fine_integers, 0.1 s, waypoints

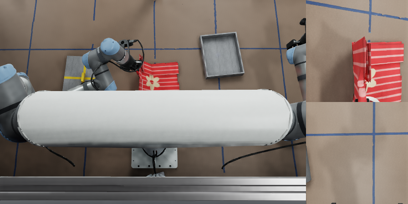R 456 -765 250, -6 2 -100, -2 -100 -2, 89. L 392 95 184, 0 -35 -94, 3 -94 35, 12. Camera -155 -6 1602, 25 1 -97, -1 -100 -1
45580,-76457,25002,-31218,364,949,8860,39224,9451,18415,27823,356,-121,1178

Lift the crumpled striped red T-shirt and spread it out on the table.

45580,-76456,25003,-31217,364,949,8860,39303,11371,16109,27875,391,-122,0
